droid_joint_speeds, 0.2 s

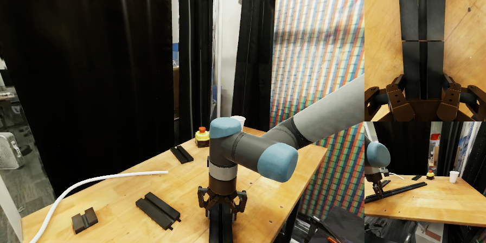R joints -173 -86 132 -136 -90 52, 383 181 22, 0 0 -100, -71 -70 0, 60. Camera 101 493 477, 78 -52 -34, -57 -82 -4

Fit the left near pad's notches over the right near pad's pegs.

[0.00, 0.00, 0.00, -0.01, -0.01, 0.00, 0.00]
